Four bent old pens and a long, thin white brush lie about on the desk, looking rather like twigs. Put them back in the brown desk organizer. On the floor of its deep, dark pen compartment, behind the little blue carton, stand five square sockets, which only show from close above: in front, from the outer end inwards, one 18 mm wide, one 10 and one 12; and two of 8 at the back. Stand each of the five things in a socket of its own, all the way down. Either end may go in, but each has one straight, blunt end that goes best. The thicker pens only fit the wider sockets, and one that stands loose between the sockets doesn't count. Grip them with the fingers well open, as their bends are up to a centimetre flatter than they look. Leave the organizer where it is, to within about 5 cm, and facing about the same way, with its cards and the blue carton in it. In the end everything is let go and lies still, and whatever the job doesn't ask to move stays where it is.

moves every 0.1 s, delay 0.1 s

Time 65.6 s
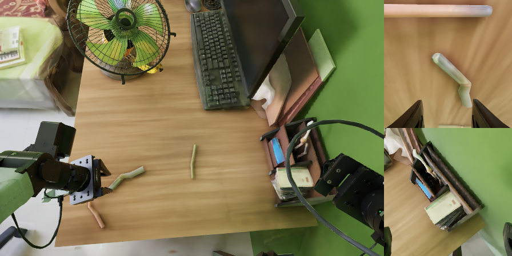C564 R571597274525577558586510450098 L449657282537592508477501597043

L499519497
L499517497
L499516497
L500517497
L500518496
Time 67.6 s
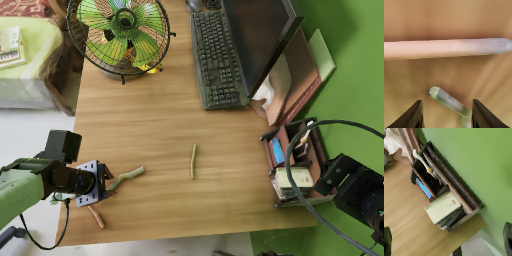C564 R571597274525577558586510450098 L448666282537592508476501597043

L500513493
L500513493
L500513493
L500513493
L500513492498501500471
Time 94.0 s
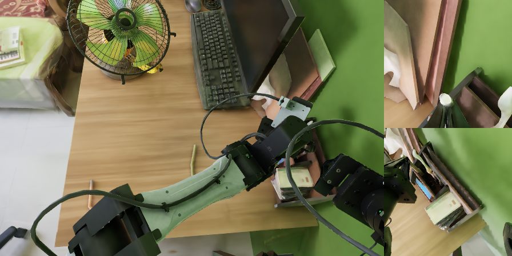C564 R571597274525577558586510450098 L567629320559542569580479444005

L499490498
L499491498
L499493498
L499494498
L499495498
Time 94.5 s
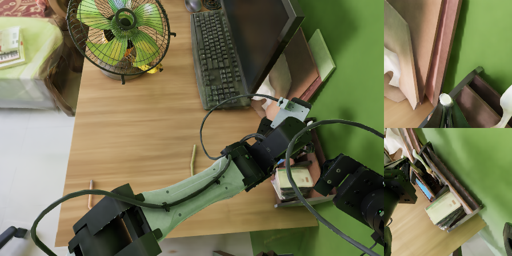C564 R571597274525577558586510450098 L567630320559541569580479444005

L499496498
L499497498
L499497498
L499496498
L499495498
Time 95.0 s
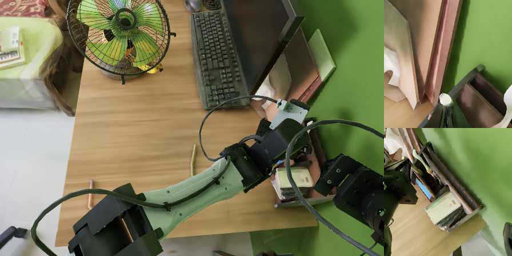C564 R571597274525577558586510450098 L567631320560541569580478444005

L499495499
L499494498
L499494498
L500494498
L499494499
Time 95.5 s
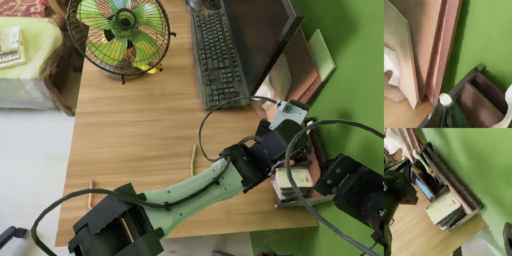C564 R571597274525577558586510450098 L567631320560540569580478444005

L499494499
L499494499
L500494499
L500494499
L499494499
L499494499
L499495500
L500495500
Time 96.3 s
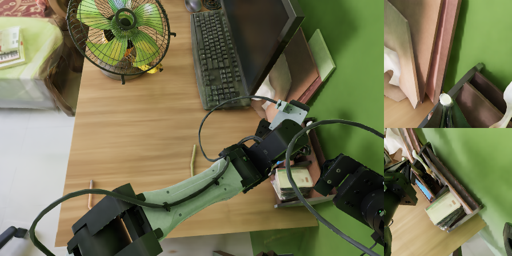C564 R571597274525577558586510450098 L567631319560541569580480443005

L501496500
L501496500
L501496501
L501496501
L501496501
L501496501
hold
L502502501
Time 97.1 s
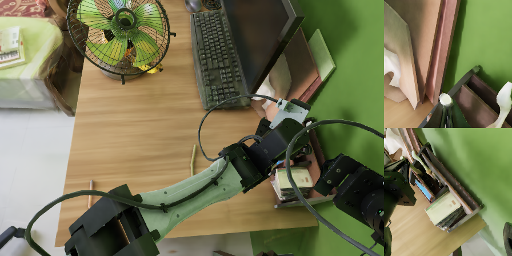C564 R571597274525577558586510450098 L567629319560540569579479443005

L502503501
L502503501
L502506501
L503509502
L503512502
L503514502
L503516502
L503520502
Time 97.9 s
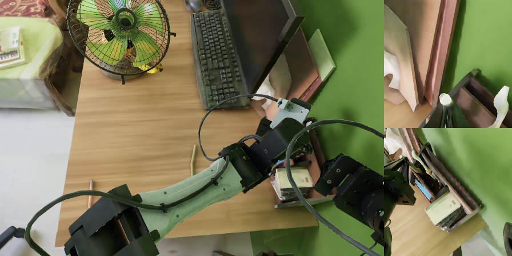C564 R571597274525577558586510450098 L567629319561539569579478443005

L503524502
L503527502
L502527502
L502527502
L502528502
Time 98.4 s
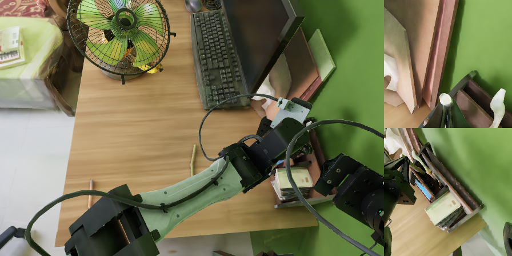C564 R571597274525577558586510450098 L567628319561538569579478442005

L502527502
L501527502
L502527502
L501527501
L500523500498500503495
L499511499
L498502498
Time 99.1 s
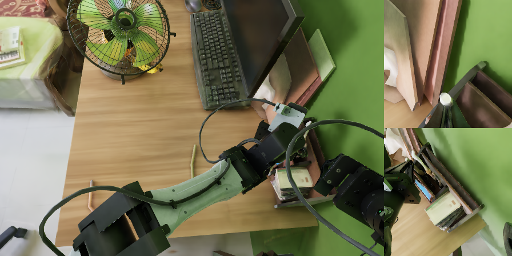C564 R571597274525577558586510450098 L568634320561538570579478443005

L498502498
L498502499
L498502499
L498502498
L499502498
L498502499
L498502499
L498502499
L499502498
L499502499
L499502499
L498502499
L499502499
L499502499
hold
L499501499500500501519
L500501499500500501519
L500501500500500500515
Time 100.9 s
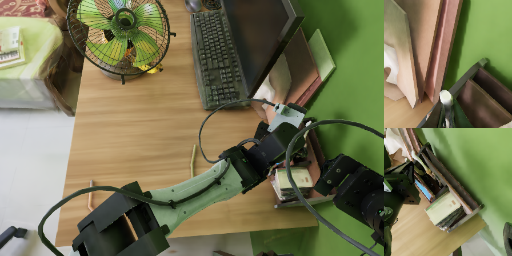C564 R571597274525577558586510450098 L567636320559542569580479444015

L504487504503499495500
L506483505505499493500
L506482505505499493500
L505483505504499493500
L504486505504499494500
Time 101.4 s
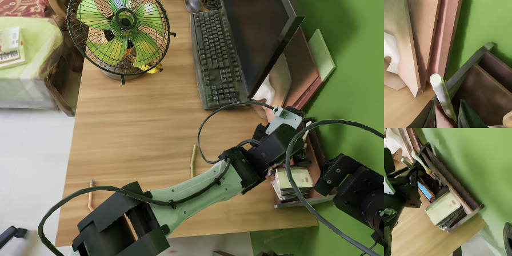C564 R571597274525577558586510450098 L567638319559544567580480443022

L501488502503499496500
L499491499502499498500
L492492492
L485490485
L480492485496499503500
